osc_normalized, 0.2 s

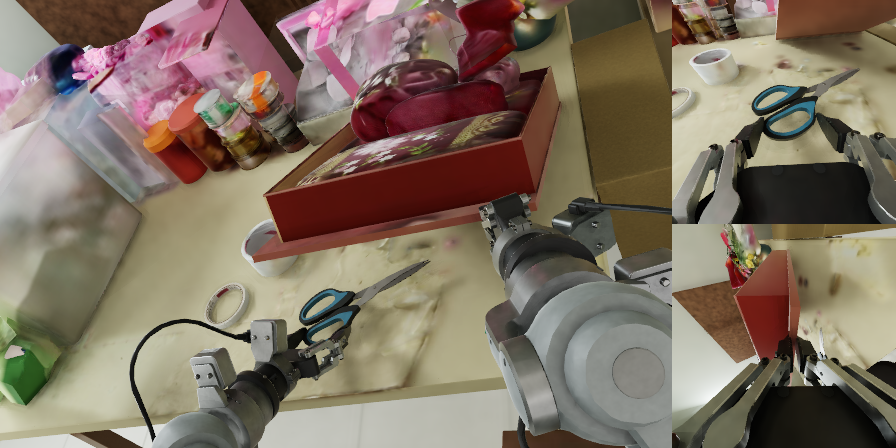R 531 -78 217, 81 41 -41, -48 6 -88, 9. L 548 227 36, 81 -10 -58, -11 -99 0, 71. Camera 91 -242 705, 63 46 -63, 12 -86 -50

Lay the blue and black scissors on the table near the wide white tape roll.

[0.000, 0.000, 0.000, 0.000, 0.000, 0.000, 1.00, -0.013, 0.168, 0.003, -0.002, 0.001, 0.130, 0.20]
